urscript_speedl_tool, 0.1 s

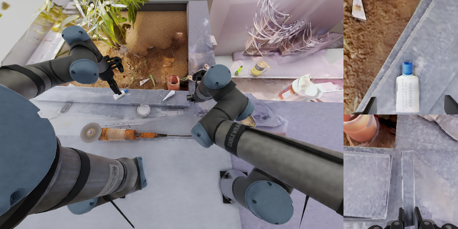R 134 573 318, -1 97 26, 100 0 4, 16. L -334 551 392, 0 100 0, 51 0 -86, 87. Camera 648, -2 93 37, 100 2 0

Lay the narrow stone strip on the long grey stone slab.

speedl(in_tool([0.005, -0.052, -0.002, 0.00, 0.00, 0.00]), a=5) # right
rq_move(255) # right
speedl(in_tool([0.000, 0.000, 0.000, 0.00, 0.00, 0.00]), a=5) # left
rq_move(1) # left
